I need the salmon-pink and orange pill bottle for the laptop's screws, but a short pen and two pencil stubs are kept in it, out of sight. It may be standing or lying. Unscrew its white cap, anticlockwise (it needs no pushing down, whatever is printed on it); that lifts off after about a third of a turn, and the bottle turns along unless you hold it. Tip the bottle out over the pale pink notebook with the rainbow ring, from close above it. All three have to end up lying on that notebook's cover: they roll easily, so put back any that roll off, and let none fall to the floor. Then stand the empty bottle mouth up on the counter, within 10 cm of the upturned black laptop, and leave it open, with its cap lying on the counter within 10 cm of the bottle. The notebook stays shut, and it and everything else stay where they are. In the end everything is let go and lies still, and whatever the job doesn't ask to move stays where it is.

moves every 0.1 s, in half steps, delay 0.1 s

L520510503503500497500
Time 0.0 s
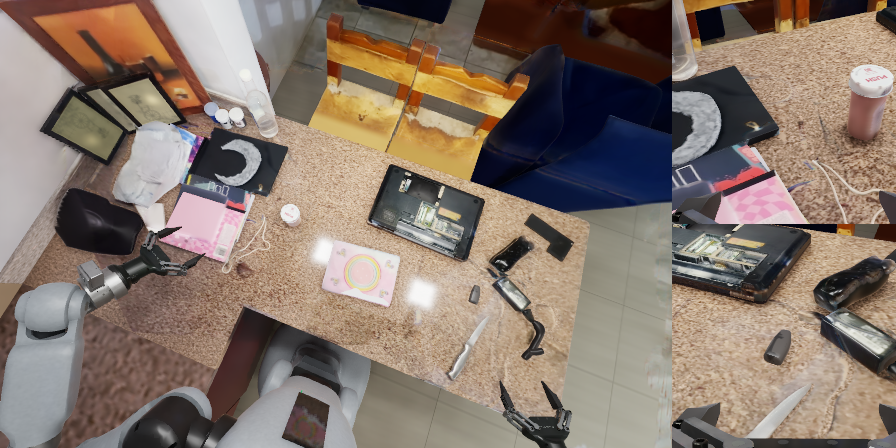C576 R614693202499559581600503499102e557655072 L403688288558556559571501429102e351659156

L538520508504498495500
L571538510508500490500e499494497
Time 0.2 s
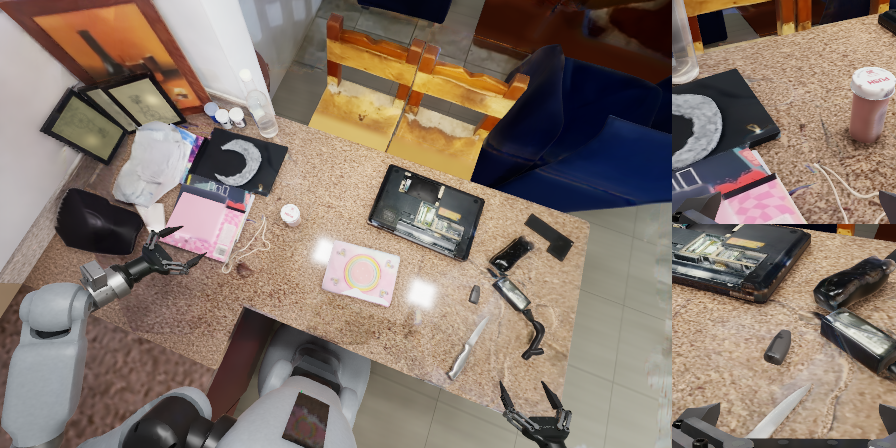C576 R614693202499559581600503499102e557655072 L405689289558555560571502430102e351660155

L592548516511500487500e497492503
L605560511510500487500
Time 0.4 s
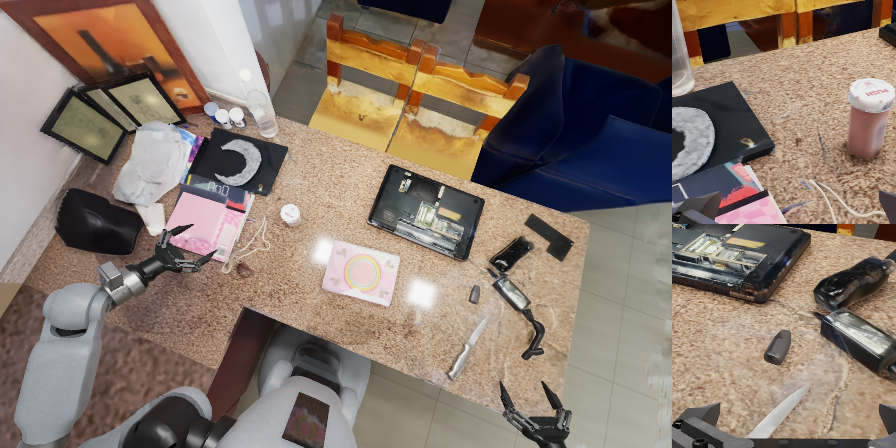C576 R614693202499559581600503499102e557655072 L412693292559550563572502431102e351661156

L609554512510500487500
L610554515510500487500
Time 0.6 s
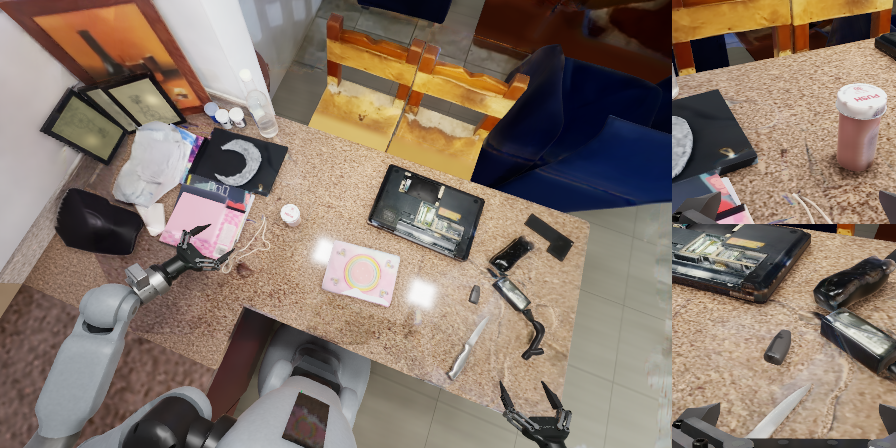C576 R614693202499559581600503499102e557655072 L421699293560545566573502432102e351662157

L609552517512500485500
L606552515512500485500
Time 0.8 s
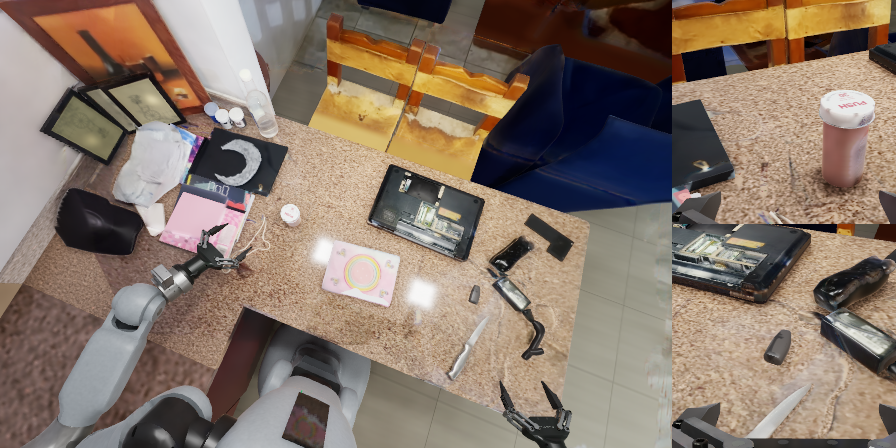C576 R614693202499559581600503499102e557655072 L429703295561541567573502432102e351666160

L602554514510500485500
L577544511506500490500
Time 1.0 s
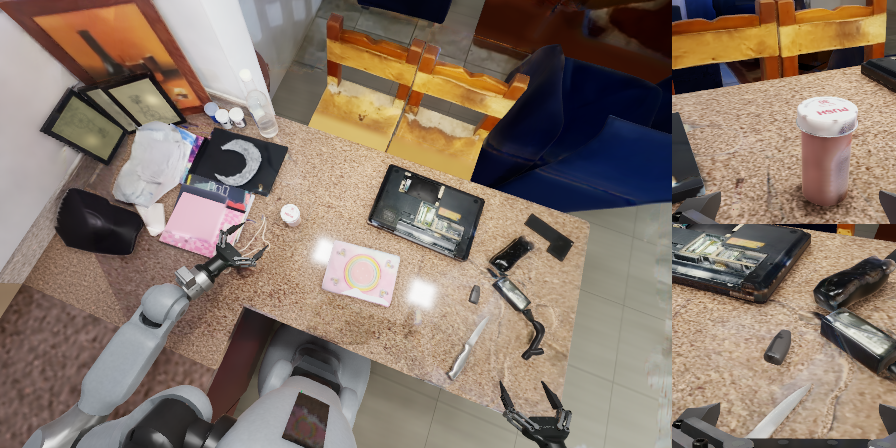C576 R614693202499559581600503499102e557655072 L442709298563532570574501433102e351672165

L555534506503500493500e502528539
L528514505
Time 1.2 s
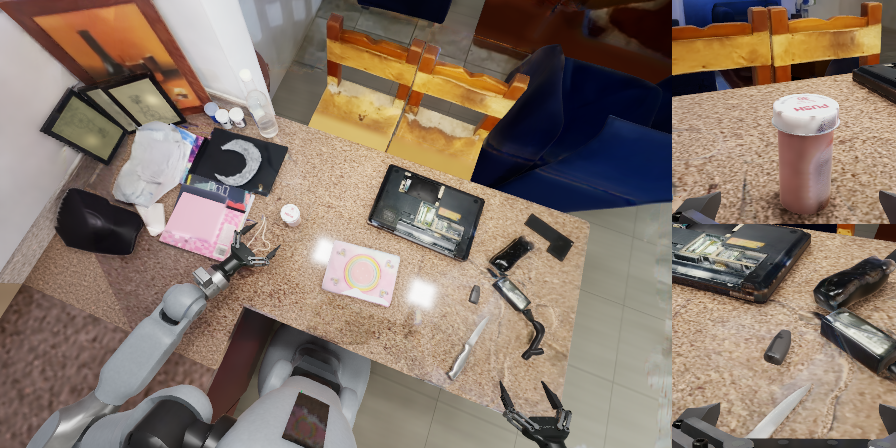C576 R614693202499559581600503499102e557655072 L449713299564529571574500433102e351675170

L511508500
hold
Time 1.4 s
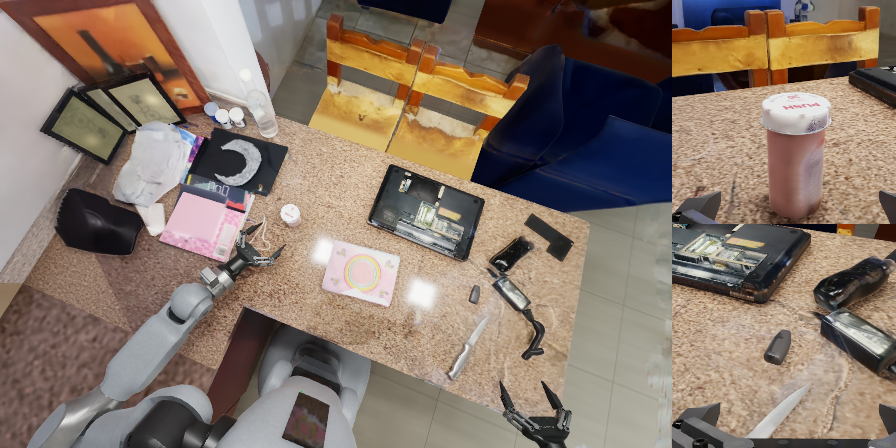C576 R614693202499559581600503499102e557655072 L452715299565528571574499433102e351677172

hold
hold
L511506515502500501476
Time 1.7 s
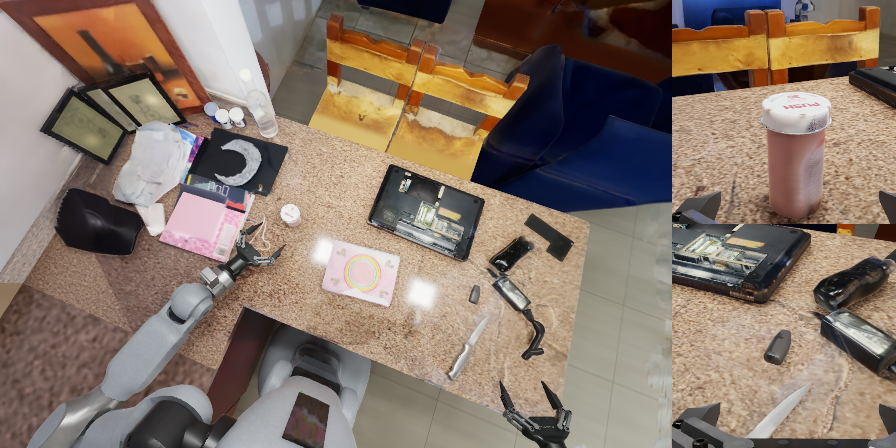C576 R614693202499559581600503499102e557655072 L452715299565528571574499433102e351677172

L525512529502498501476
L539520543500500500482
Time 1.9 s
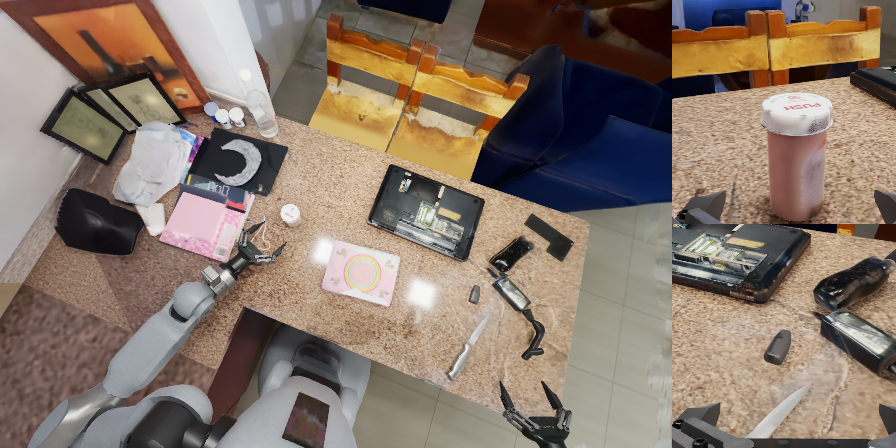C576 R614693202499559581600503499102e557655072 L453715301564527571574500433090e351678175

L549526551500500500495
L541522548
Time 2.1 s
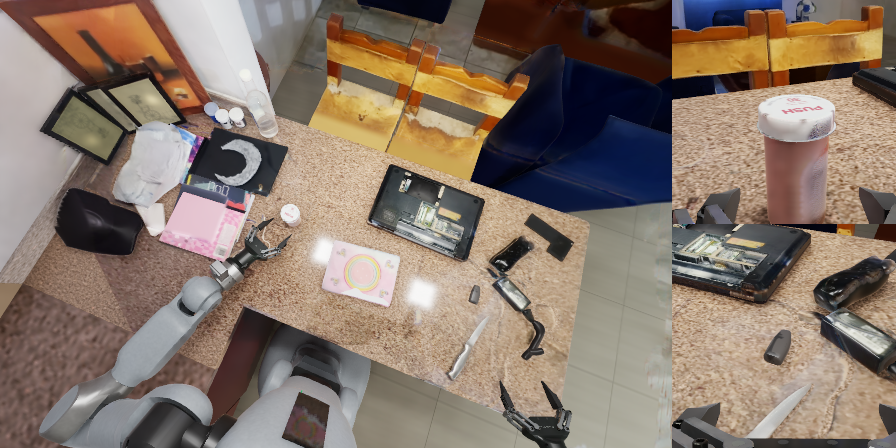C576 R614693202499559581600503499102e557655072 L458717305564527572574500433079e352682181

L535520537
L528516532
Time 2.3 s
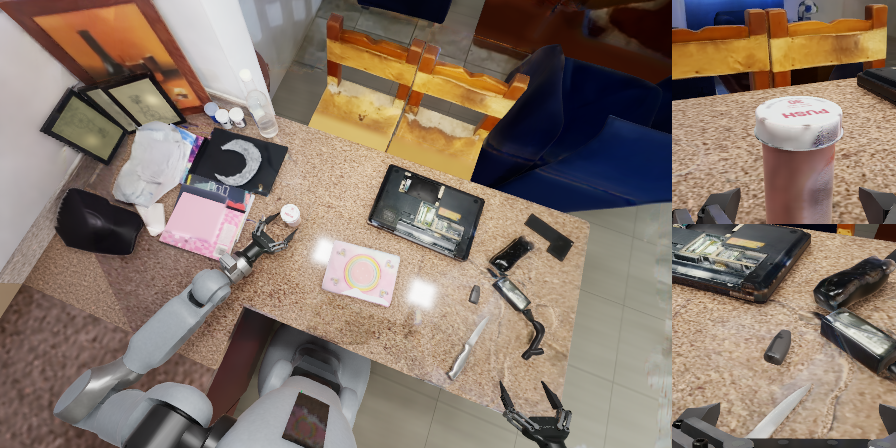C576 R614693202499559581600503499102e557655072 L462719310564527572574500433079e354686188

L525514529
L513508516498500499460
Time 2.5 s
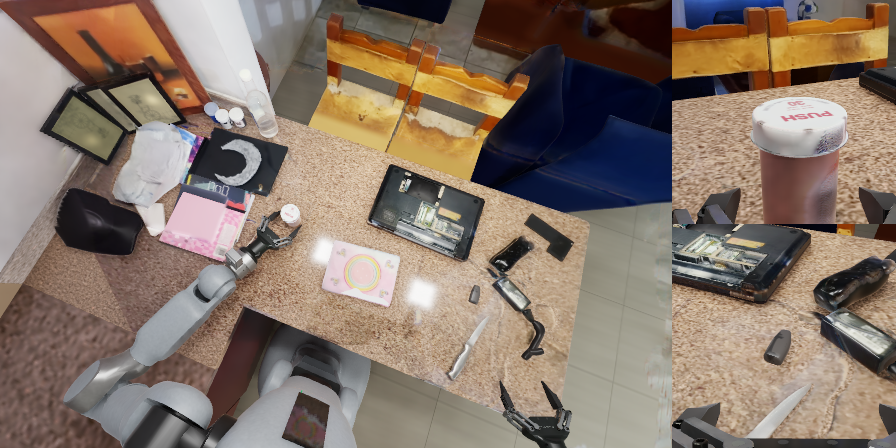C576 R614693202499559581600503499102e557655072 L465720313564527572574500433079e355689192

L502504505498500499460
L500504500500500500460
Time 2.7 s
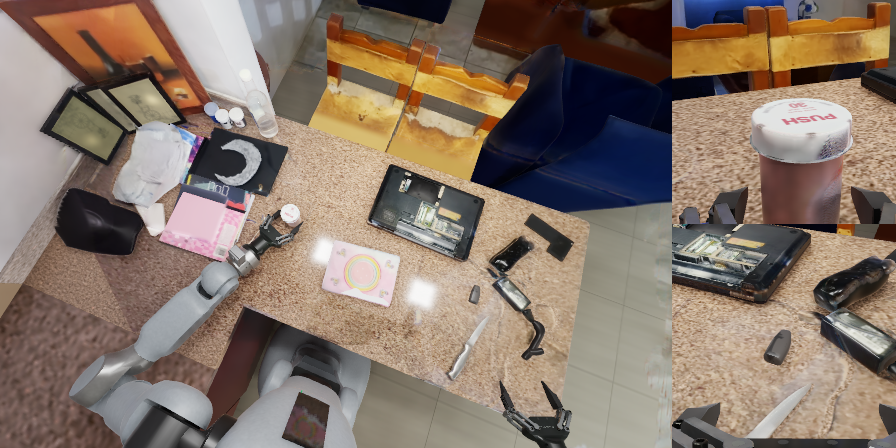C576 R614693202499559581600503499102e557655072 L466721314564527572574500433060e356690193

L500502500500500500460
L501502498500500500460
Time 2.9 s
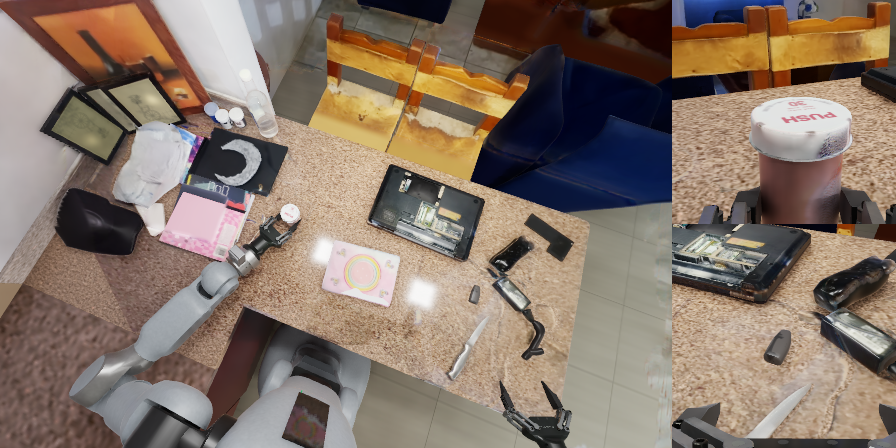C576 R614693202499559581600503499102e557655072 L466721314564527572574500433048e356690193

L501502498500500500460
L501502498500500500460
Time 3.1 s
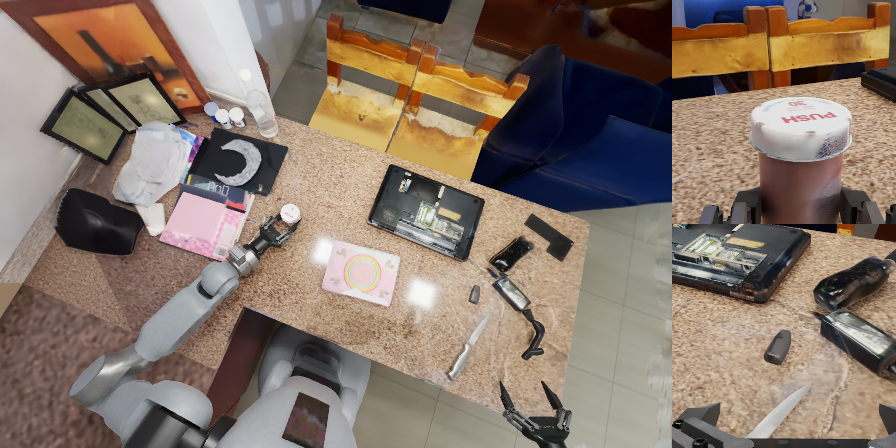C576 R614693202499559581600503499102e557655072 L466721314564527572574500433048e356690193

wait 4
R481500516500498500486 L503480499
R460502532500494500486 L506458500
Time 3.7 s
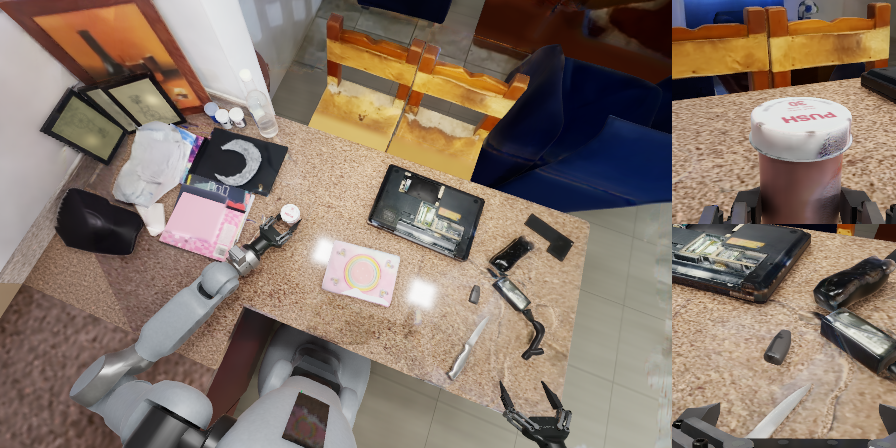C576 R613693202499559581600503499101e557655072 L466721314564527572575500433048e356690193

R426502557499488502489e526464504 L518430505509506510490
R408502572499484502500e542452508 L527416508516512519490
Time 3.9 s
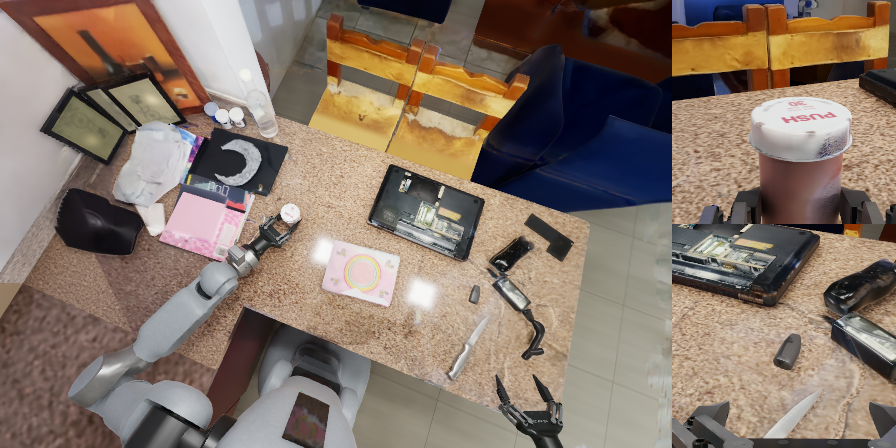C576 R611693205498559581600503500091e557656072 L466719314564528571575499433048e356690193

R393506577497482501500 L533444509527520530490
R394506579499482502500 L536484507533524536490
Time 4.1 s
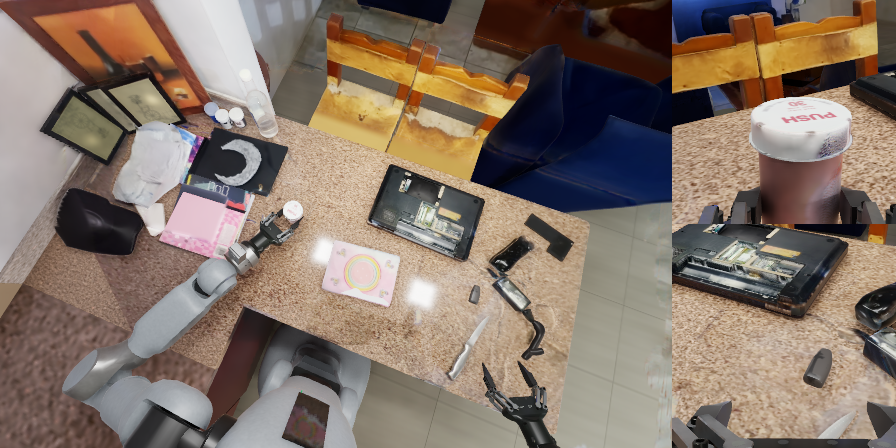C576 R600693214493559580600504505089e563650073 L469711315565530570570512430048e354686200

R392504580499482502500e572470534 L535514505531526542490
R392502580499482502500e586460544 L532514506531526542490
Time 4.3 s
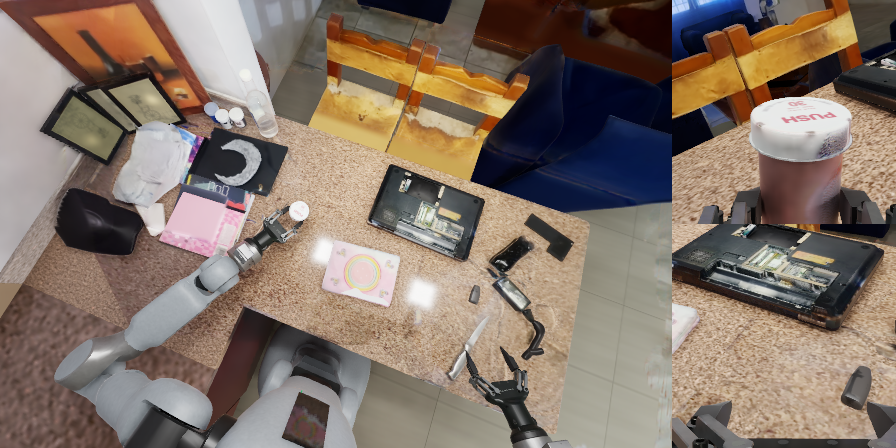C576 R591693222489559580599504511089e569649076 L473711315567531567560530426048e352681207

R391506576497482503500 L531510508531526542490
R391506576499482504500 L532514506531526542490
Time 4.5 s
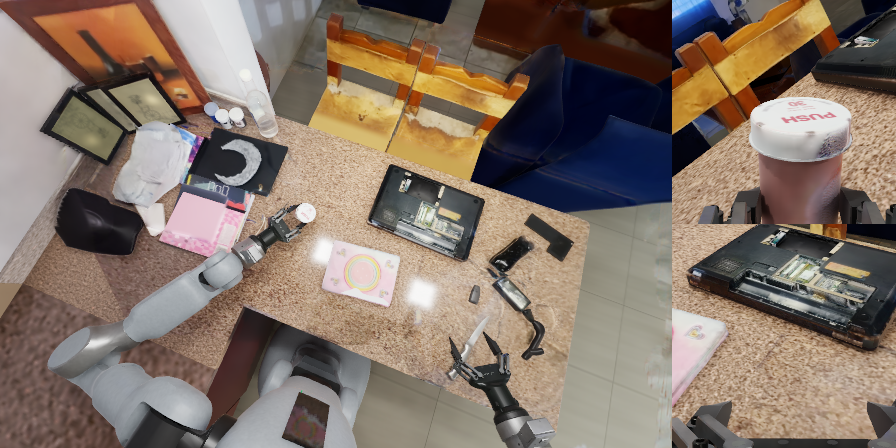C576 R583693228486559579599505514089e575646079 L475712315568533565551543425048e351678212

R393504577499482502500 L531510508532526540490
R391504576499482502500e603476604 L531512508530524539490
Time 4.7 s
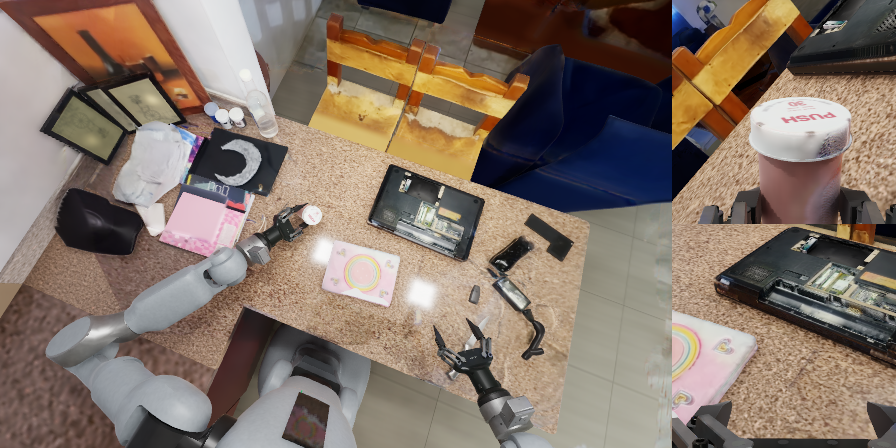C576 R573694236481559578598506519089e585645086 L479713316569537563536558427048e351675219

R393504577499482502500e601472621 L522508509523518530490
R394506575499482502500 L518502505515514521490
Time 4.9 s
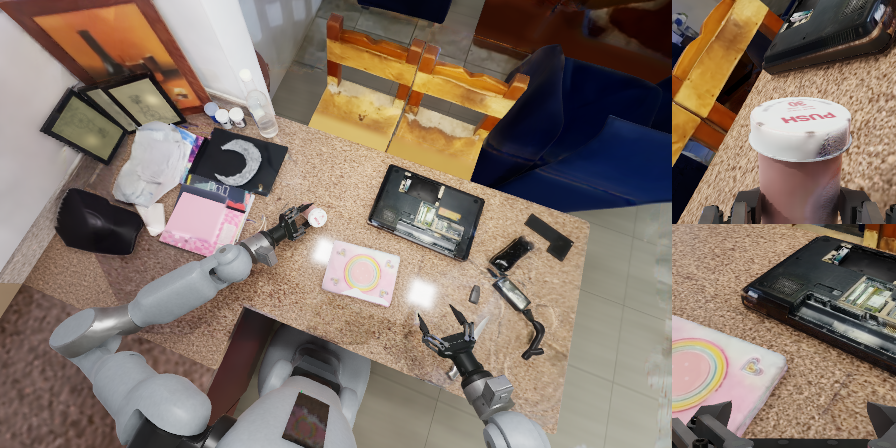C576 R561694246475559577596507526089e597643099 L483716316568541560517571432048e353674225

R396504575499482502500 L507500505509506510490
R396506575497482501500 L502494505
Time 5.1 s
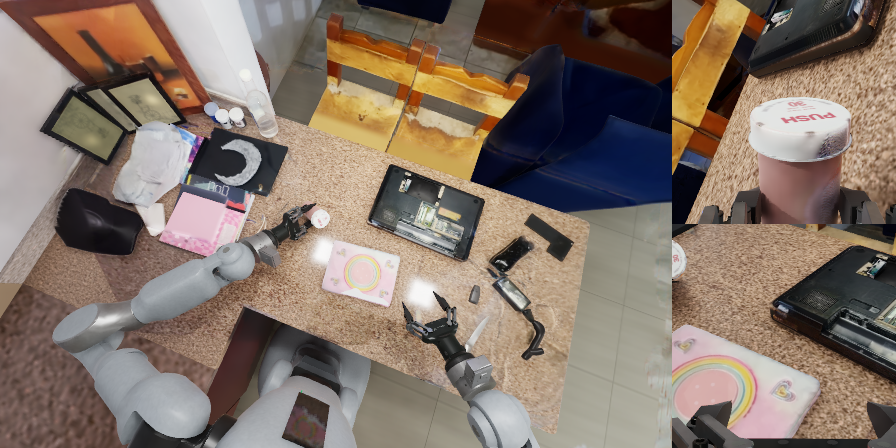C576 R550694253471559575595508531089e606641113 L484716316568543559510575435048e354674227

R399504579500482500500 L500496504
R399504579500482500500 L501496503
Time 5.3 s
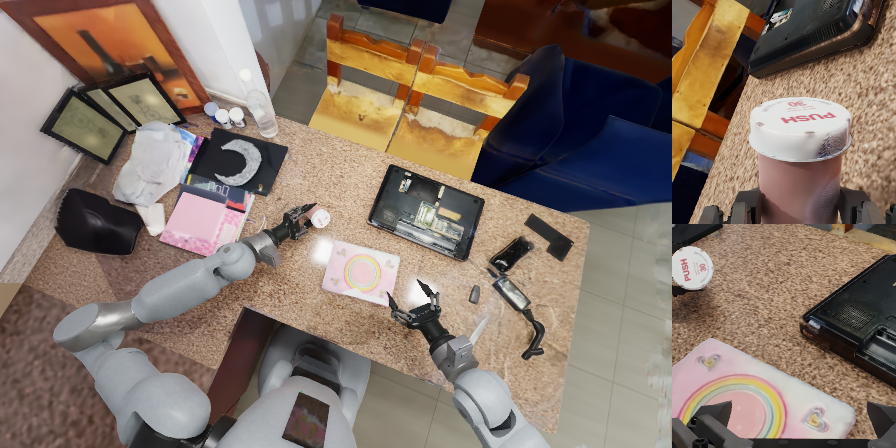C576 R543695259467559573593508535089e612639125 L484716317568542560510576435048e354674227

R401506578499484502500 L501494503
R401504580499484502500 L500494504
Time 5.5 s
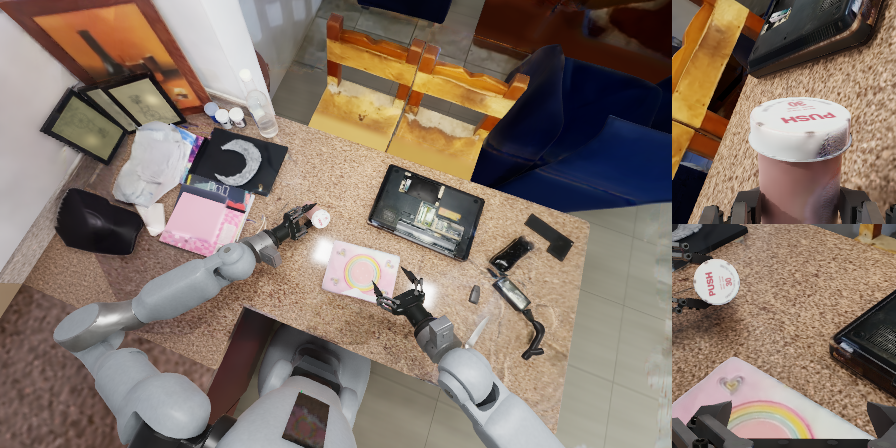C576 R533695267463559571591508541089e616638142 L484716317568543560510576435048e354674227

R402504580499486502500e487472660 L501494503
R402502580499486502500e473470653 L499496502
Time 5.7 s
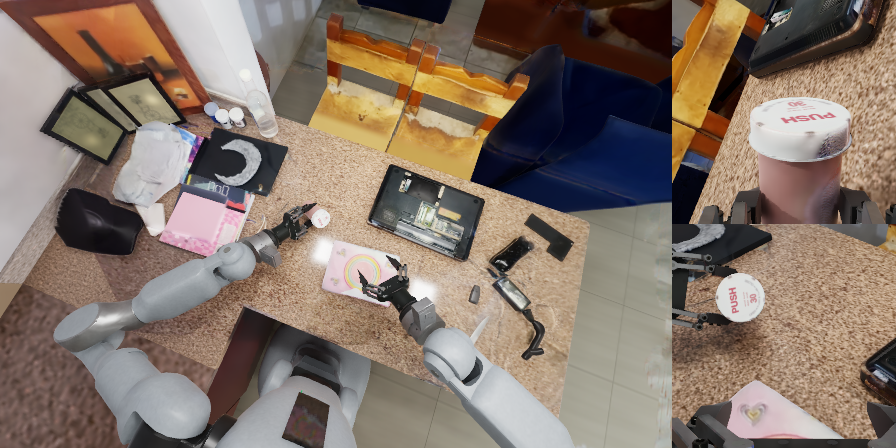C576 R520696276457559568588510547089e616636161 L484716317568542560510576435048e354674227

R408504578500486500500
R409504581500486500500
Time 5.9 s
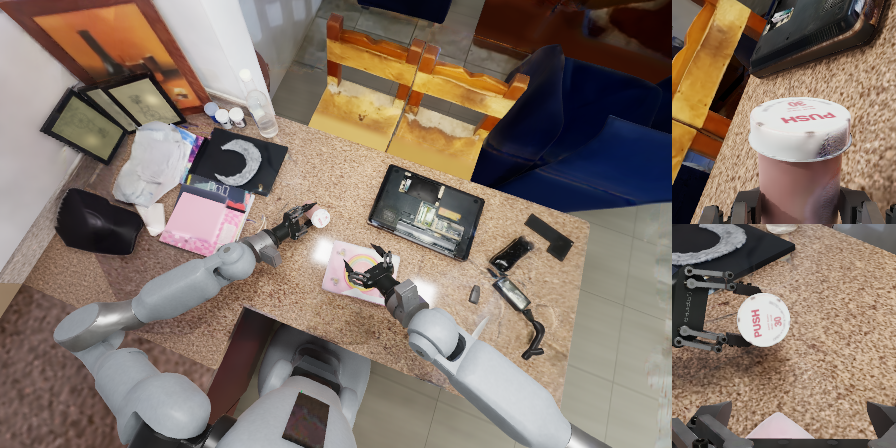C576 R510696284453559566585510551089e613633176 L484716317568542560510576436048e354674227

R428504564500488500500
R446502550500492500500
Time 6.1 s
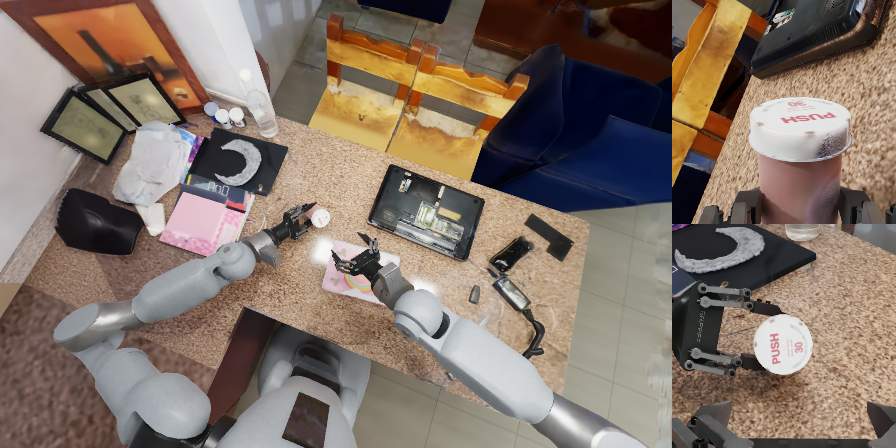C576 R501696291450559564583510555089e609633188 L484716317568542560510576436048e354674227

R475502527e480488535
R490500509e492488514
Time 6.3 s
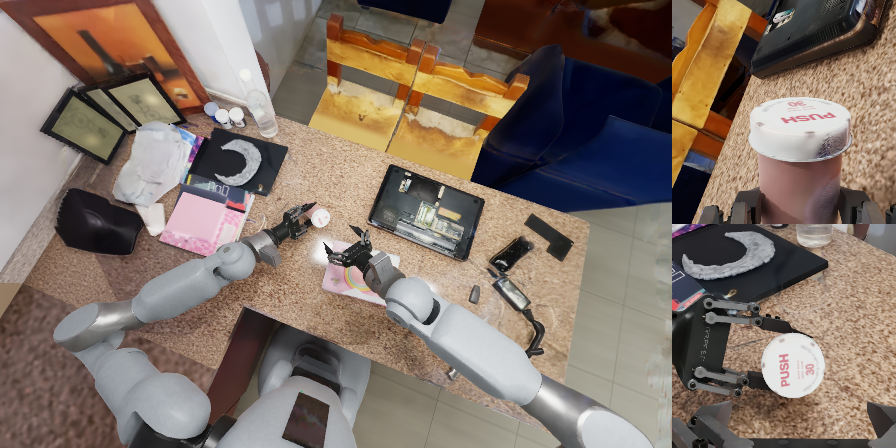C576 R497696295449559563581510557089e606632194 L484716317568542560510576436048e354674227

hold
hold
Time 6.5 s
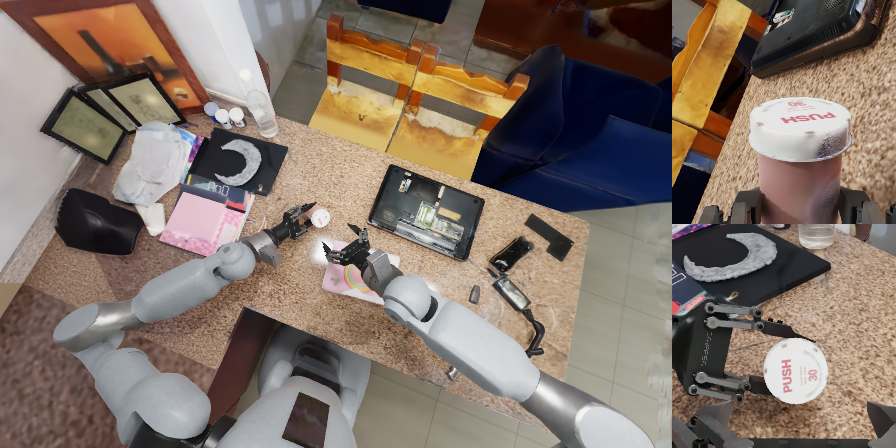C576 R496696296449559562581510557089e605631195 L484716317568542560510576436048e354674227

hold
R490512513499500502487
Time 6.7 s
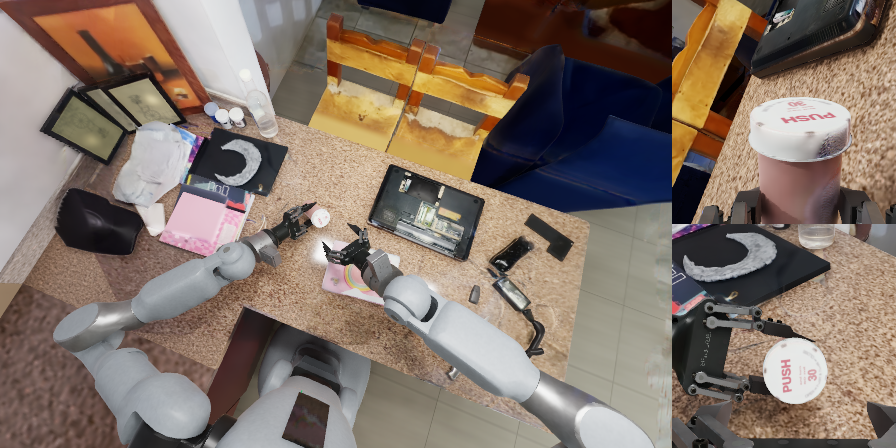C576 R496696296449559562581510557089e605631195 L484716317568542560510576436048e354674227

R479522526499500502487
R468536539498498499491
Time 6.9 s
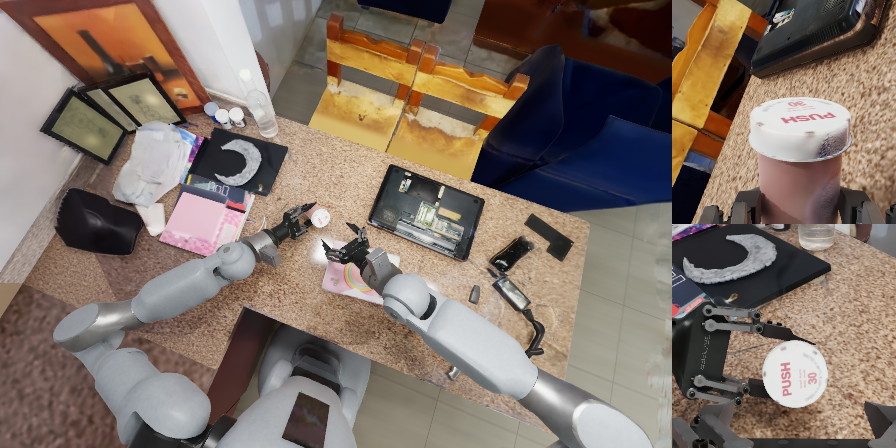C576 R495697298448559562581511557082e604632197 L484716317568542560510576436048e354674227

R462542548
R467538545
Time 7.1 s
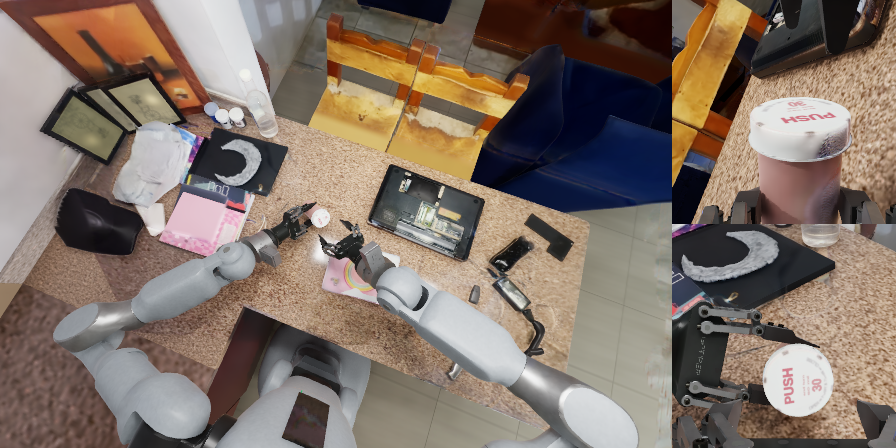C576 R491701301448559562581511558076e601634202 L484716317568542560510576436048e354674227

R474532535e466498543
R480526529e472490534
